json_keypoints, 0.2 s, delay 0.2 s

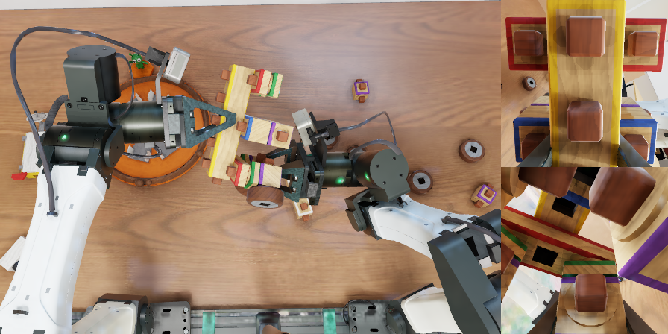R 228 20 264, -4 99 12, 82 11 -57, 31. L 281 66 346, 12 -98 -17, -48 -21 85, 31. Camera 23 33 887, 32 0 -95, -1 -100 0
{"right": {"points": [233.2, -99.4, 249.7, 207.2, 16.9, 278.8, 248.6, 22.3, 250.0]}, "left": {"points": [266.9, 183.6, 366.4, 268.7, 60.9, 367.4, 293.5, 71.6, 323.8]}}

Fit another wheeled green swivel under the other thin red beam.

{"right": {"points": [233.7, -99.6, 249.6, 199.7, 15.6, 284.1, 256.8, 23.1, 244.6]}, "left": {"points": [266.7, 184.2, 366.2, 276.3, 64.8, 354.2, 285.9, 68.9, 337.2]}}
